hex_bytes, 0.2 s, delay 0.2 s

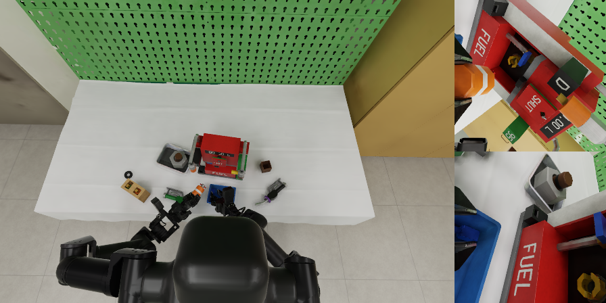R -43 1191 302, -43 58 69, 90 27 34, 28. L -133 1079 262, 67 9 73, 57 -69 -45, 38. Camera 1249, 2 91 42, 100 -2 0

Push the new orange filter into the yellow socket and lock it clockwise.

90179E71B7FD7FB800BD0800800800800800800FFF
